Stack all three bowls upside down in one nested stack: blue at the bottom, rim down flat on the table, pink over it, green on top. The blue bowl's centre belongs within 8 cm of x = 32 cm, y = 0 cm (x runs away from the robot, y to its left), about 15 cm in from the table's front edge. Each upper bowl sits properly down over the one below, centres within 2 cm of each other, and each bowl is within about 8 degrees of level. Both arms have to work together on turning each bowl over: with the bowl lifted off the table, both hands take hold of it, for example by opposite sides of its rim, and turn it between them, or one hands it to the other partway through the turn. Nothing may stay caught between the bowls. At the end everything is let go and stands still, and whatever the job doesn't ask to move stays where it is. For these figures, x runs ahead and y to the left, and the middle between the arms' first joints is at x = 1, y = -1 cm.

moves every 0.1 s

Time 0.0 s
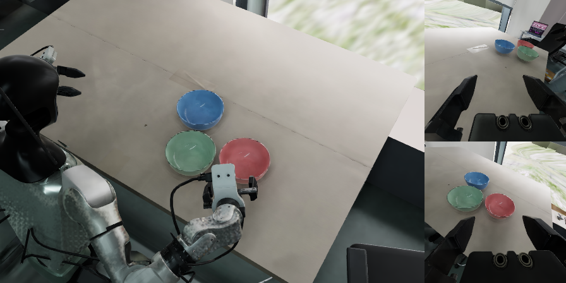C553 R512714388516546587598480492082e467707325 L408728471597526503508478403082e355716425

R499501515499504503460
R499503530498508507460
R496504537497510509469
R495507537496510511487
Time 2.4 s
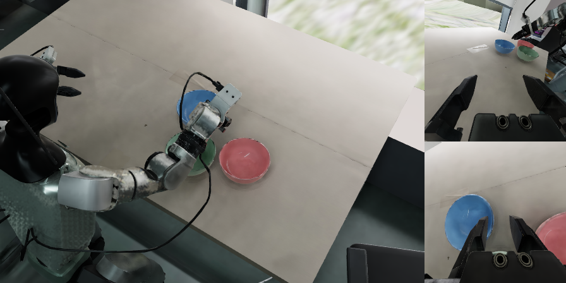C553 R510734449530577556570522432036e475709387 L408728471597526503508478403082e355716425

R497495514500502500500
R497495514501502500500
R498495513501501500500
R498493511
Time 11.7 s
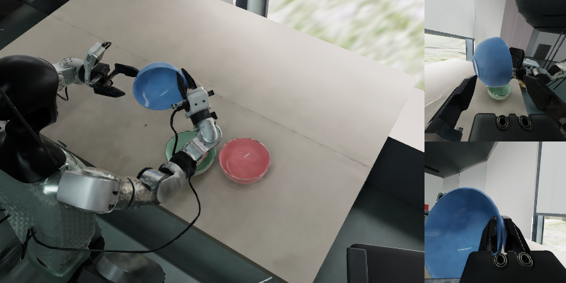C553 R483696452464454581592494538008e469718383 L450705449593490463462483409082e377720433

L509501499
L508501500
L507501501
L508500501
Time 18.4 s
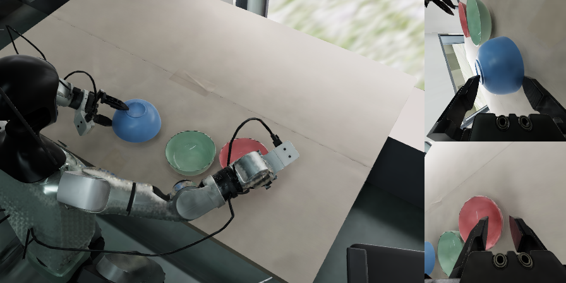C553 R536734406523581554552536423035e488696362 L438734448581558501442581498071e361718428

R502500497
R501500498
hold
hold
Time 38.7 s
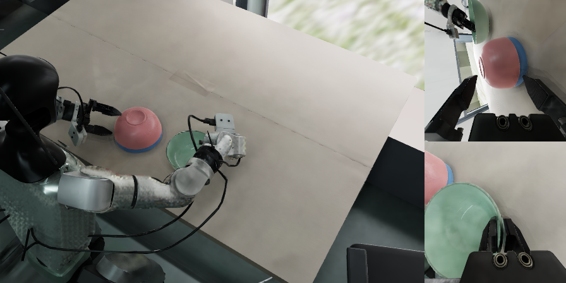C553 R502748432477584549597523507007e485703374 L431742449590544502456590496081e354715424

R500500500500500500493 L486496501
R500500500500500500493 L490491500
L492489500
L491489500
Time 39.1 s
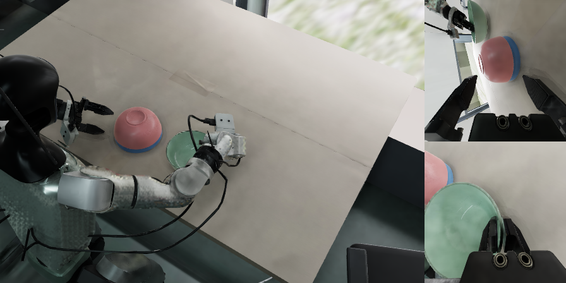C553 R502748432477584549597523507007e485703374 L427740449589545502455589498081e351712423

L493489500
L493490500
L494491500
L494491500
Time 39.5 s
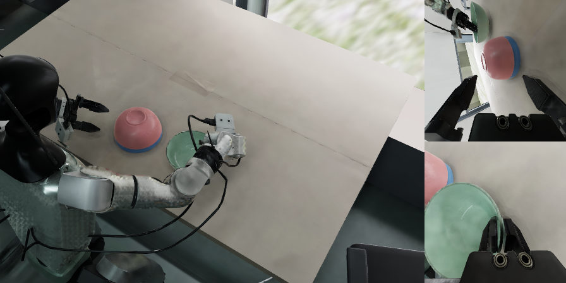C553 R502748432477584549597523507007e485703374 L424737448589545502455589498081e349709422

L494491500
L495493500
L498495501
L499497501
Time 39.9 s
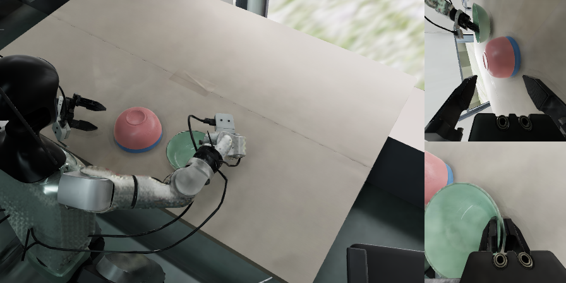C553 R502748432477584549597523507007e485703374 L423736448590544502456590498081e348708422

L499498501
L499498501
L499498501
hold
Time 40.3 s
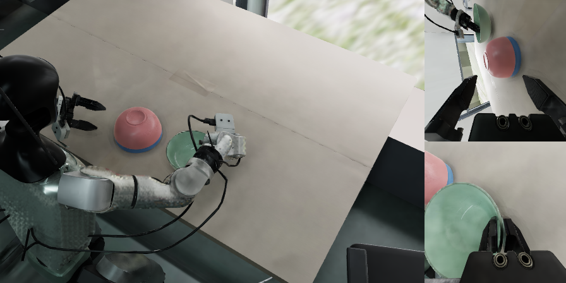C553 R502748432477584549597523507007e485703374 L423736448590544502456590497081e348708422

hold
hold
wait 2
R500486501504501501493 L502495500492500500500
R499473502508501502493 L503489500484500499500
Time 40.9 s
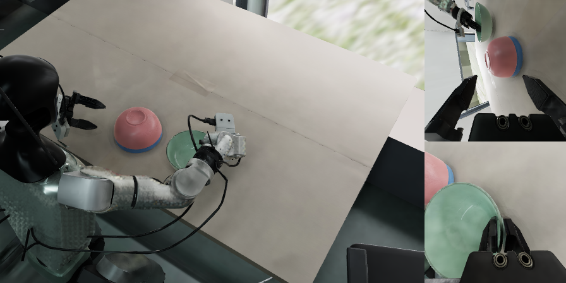C553 R502746432477583551597523507007e485703373 L423734449590543501457590493081e348707423

R495467505513501504493 L504487498479500499500
R494468508517501504493 L504487496477500499500
R494470509518501505493 L505487497477500499500
R494469510519501504493 L506487497476500499500
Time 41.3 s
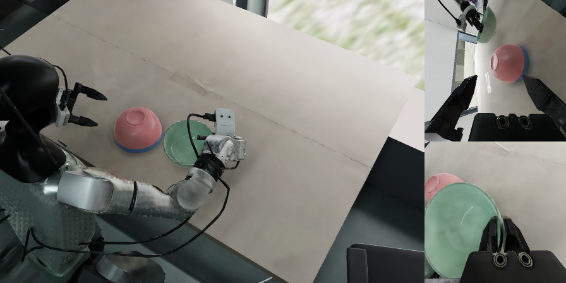C553 R500737433474572564596527509007e486703367 L425729449591540490459586470081e350705427

R494469512520501504493 L506487497476500499500
R494470512520501503493 L506487497476500499500
R494470513520501503493 L507488498477500499500
R492471513520501504493 L507488499477500499500
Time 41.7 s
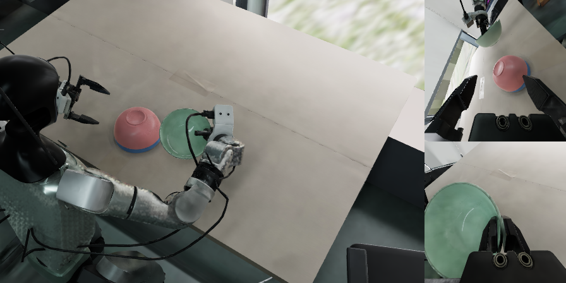C553 R498729435472556578595529513007e485706363 L427725448592535479460575447081e352704430

R490472514520501504493 L508488499477500499500
R491472514520502504493 L509488499477500499500
R490473514520502503493 L510489498477500499500
R490474513520502503493 L510489499477500499500
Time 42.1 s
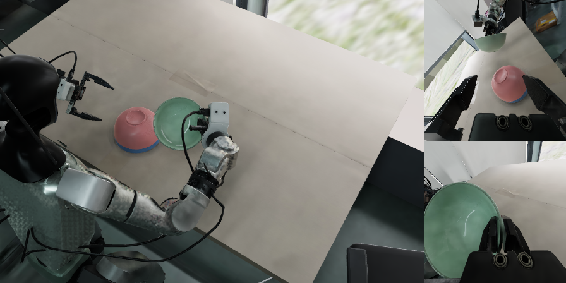C553 R495722439472537589594530517007e482711361 L431721448592526471461558429081e355705432

R490476513520501503493 L510490499477500499500
R490477513520501503493 L511490499477500499500
R490479513520501503493 L511490498478500499500
R489480513519502503493 L511490499478500499500
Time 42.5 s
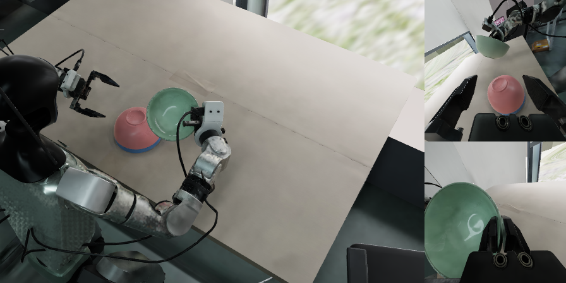C553 R491717443472515595593531522007e478717362 L434718448593516466463537415081e358707433

R490481512519502503493 L512491498478500499500
R490483512519502503493 L512491498478501498500
R490486512519502503493 L512491498478501498500
R490490511517502502493 L512492499479501498500
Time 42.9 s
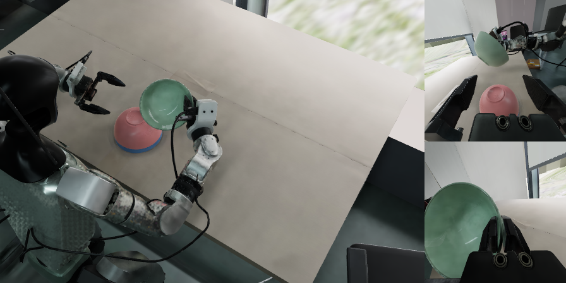C553 R487712447475492596591531526007e473722366 L438716448593504464464513408081e360709434

R494493506512501500493 L508495499486501499500
R494495505510501500493 L508496499488501500500
R493495506510500500493 L508496499488501499500
R491494507511500501493 L508495498488501499500
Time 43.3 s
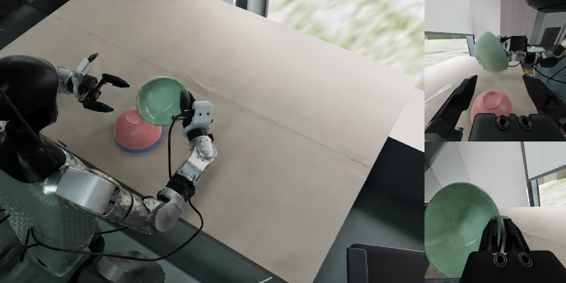C553 R485711449477480595591530528007e469724369 L440715448593497464464497407081e362710434

R494495505508500500493 L506496499492501499500
R494496504508500499493 L506496498493501499500
R493495505509500499493 L507496498491501499500
R491495506510500500493 L508496499490501499500
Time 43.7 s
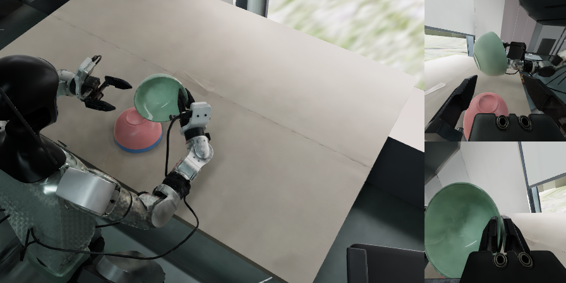C553 R484711451479470593591529530007e467725372 L442715447593493465464486408081e363711434

R492496506509500500493 L508496499490501499500
R494497504506500499493 L505497499494501499500
R495497502503499499493 L503498499
R495497500 L502498499
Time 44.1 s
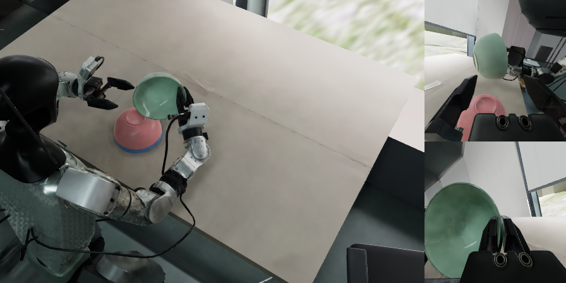C553 R483711451480465591591528530007e465726375 L443715448594490467465479409081e364712434

R495497501 L502498498
R495497501 L502497497
R495497501 L502497497
R495498501 L502497498
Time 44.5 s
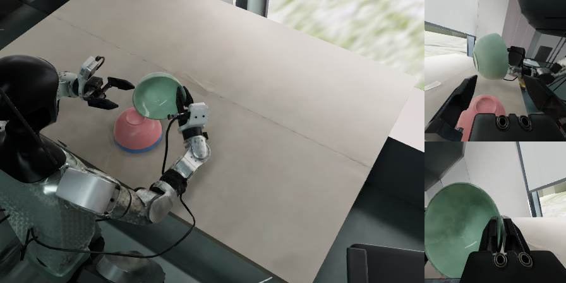C553 R483711452480464591591528531007e465726375 L444715448593489466464480409081e365712435

R496498500 L501498498
R498498500
hold
hold
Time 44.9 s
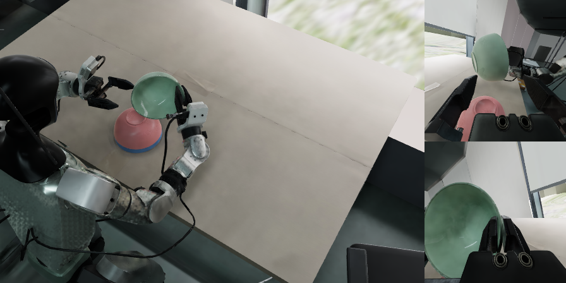C553 R482710452479464591591527532007e465726375 L444714447593489465464480409081e365712435

hold
L508499500
L514497501
L517496502500498501500
L514499503
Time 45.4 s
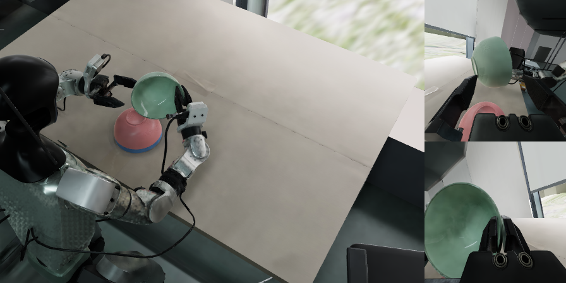C553 R482710452479464591591527532007e465726375 L448712447593489466464480409081e368712436

L511500502
L510500501
L509501503
L509502503
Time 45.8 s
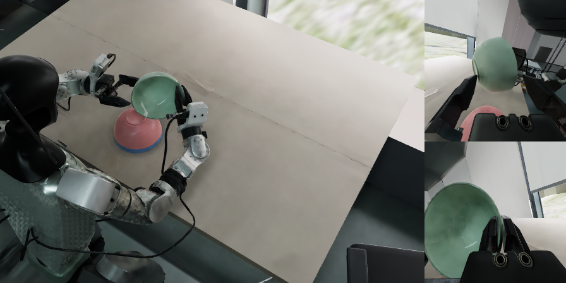C553 R482710452479464591591527532007e465725375 L452712447593489466465480409081e371713437

L508502503
L507501502
L504501501
L502501501
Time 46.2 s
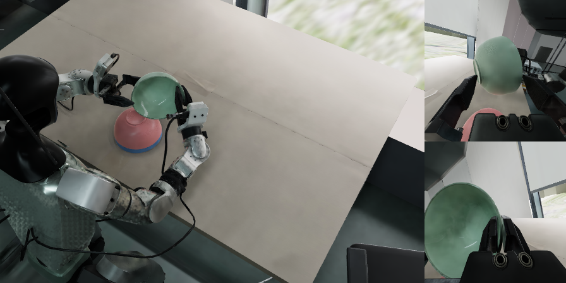C553 R482710452479464591591527532007e465725375 L454712448593489466465479409081e373713437

hold
hold
hold
L501500501501500500460
L501499501501500500460
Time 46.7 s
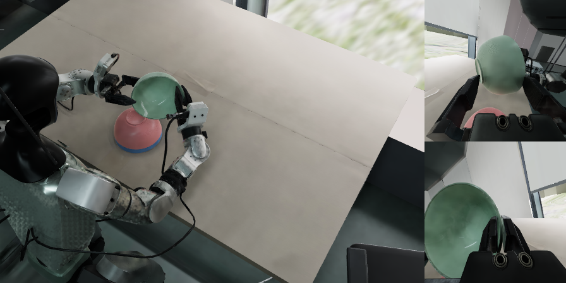C553 R482710452478464591591527532007e465725375 L454713448594490467466480408071e373713437

L500499499501501499460
L500499498500501499460
L500499498500501499460
L500499498
L500499498
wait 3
R499500499500500500529
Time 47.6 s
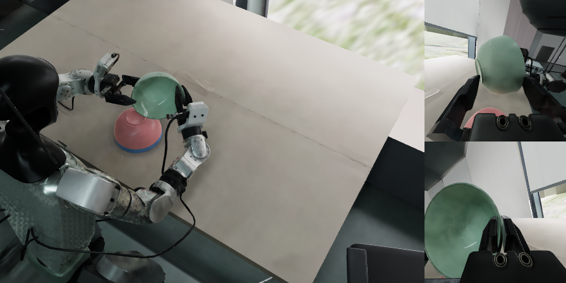C553 R482710452479464591591527532011e465726374 L454713448594489467465480408071e373713437

R500500499500500500529
R505498484500500500521
R511497470 L500501505
R510494473 L500501505
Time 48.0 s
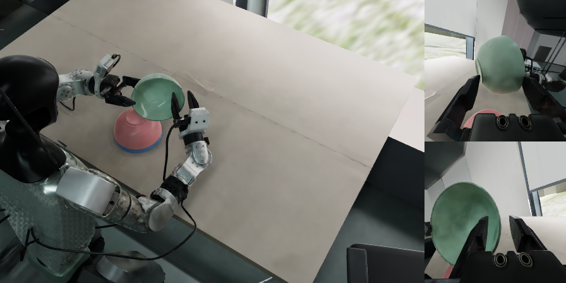C553 R484710446478465591591526532035e466727370 L454712447593489465464480409071e373713437

R515491475 L495501504509499502490
R522493472 L491501503517499502490
R520496477 L493500501515500501490
R523496479 L494498498514501500490
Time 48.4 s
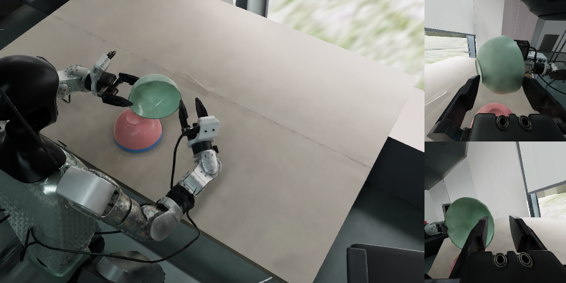C553 R489708438477464591591526533035e468726364 L452713448594496465465493407071e371711438

R528498477 L493500500515501500490
R531500477 L493499501515500500490
R531499478 L492500501518500500490
R531498477 L489500501521500501490
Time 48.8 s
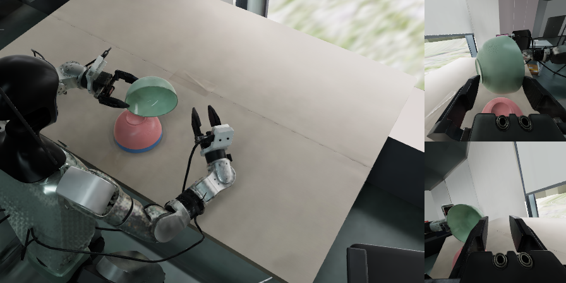C553 R498708432477464590591526533035e472723363 L449713448593505464464511407071e369710438

R528499479 L488501501524501501490
R522499483 L488501500524501500490
R514499489 L489502501524501500490
R509498493 L489503502524500500490
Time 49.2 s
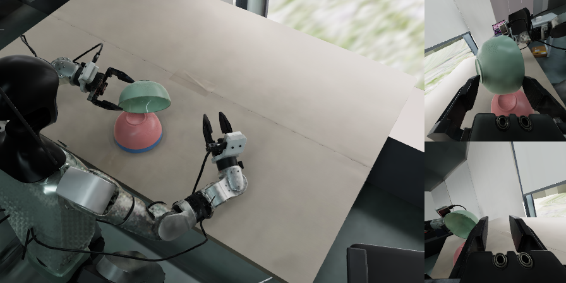C553 R503709428477464591590527533035e474721362 L445714448592517465461536415071e365707438

R506498495 L489503502525500500490
R505497496 L489504502525500501490
R505497496 L490504502525500501490
R505497496 L490505502524500500490
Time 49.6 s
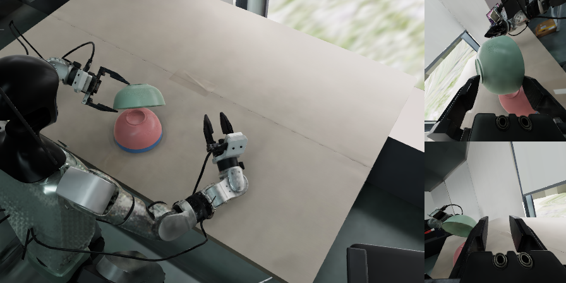C553 R504708427478464590591527533035e474721362 L441716449591528471460558429071e361704436

R503498497 L491506502524500500490
R502499498 L491506503525500500490
L492507503525500500490
L492508503524499500490
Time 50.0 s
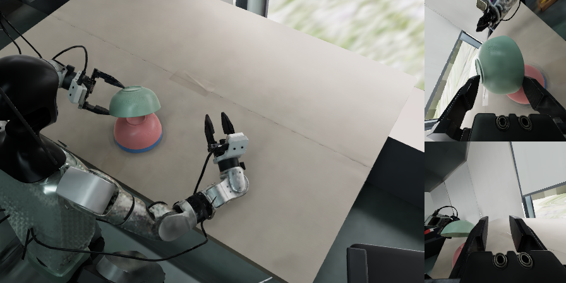C553 R504708427478463590591527533035e475721362 L438719449591537480458576450071e357702435

L493510503524499500490
L494510503525500501490
L495510503524500501490
L496510503521500500490
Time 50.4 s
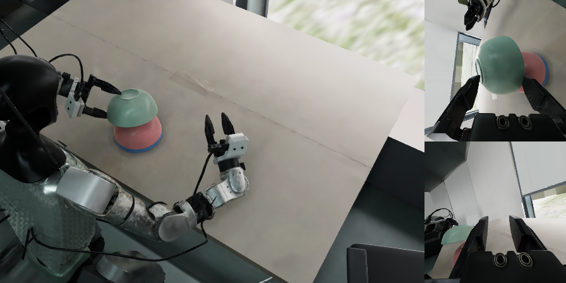C553 R505708426479463591591527532035e475721362 L435722448590542490456586473071e354701433

L497508504517499500490
L498507505514499500490
L498506504512499500490
L498507504512498500490
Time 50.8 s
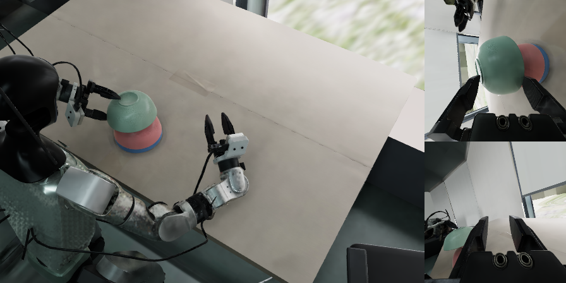C553 R505708426478463590591527532035e475721362 L435725448590544496456589488071e353702431

L499507503512498500490
L499505504509498500490
L500501504505499499490
L499500504
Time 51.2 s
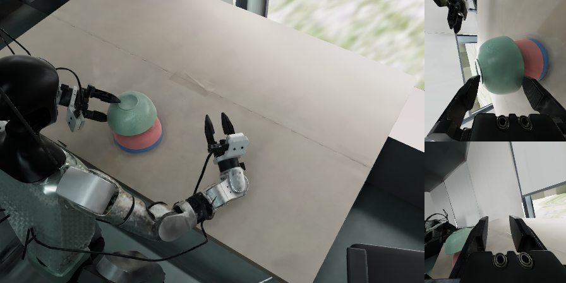C553 R505708426478463590591527532035e475721362 L435727448589545501455589497071e352702431

L499500503
L499500503
L499500503
L500500503
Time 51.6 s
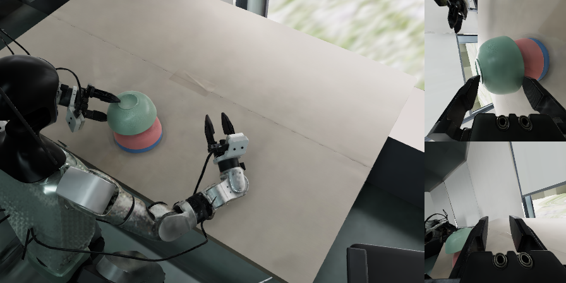C553 R505708426478463590591527532035e475721362 L434727448590544501456590497071e352702430

hold
hold
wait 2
L499507500
L499513501499500499490
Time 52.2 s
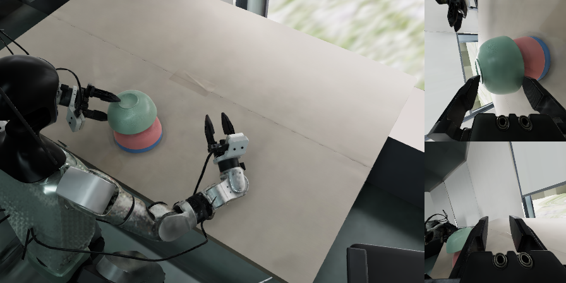C553 R505708426479463590591527532035e475721362 L434728449590543502457590496071e352703430

L499517500499500499490
L498517499
L498513498499500500490
L499511498
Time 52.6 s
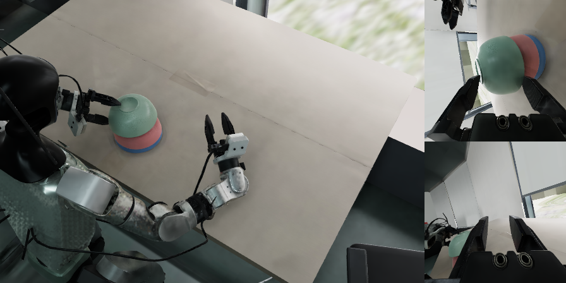C553 R505708426479463590591527532035e475721362 L434732450591542503458591495071e353705430

L500510497
L500510498
L499510498
L499510497
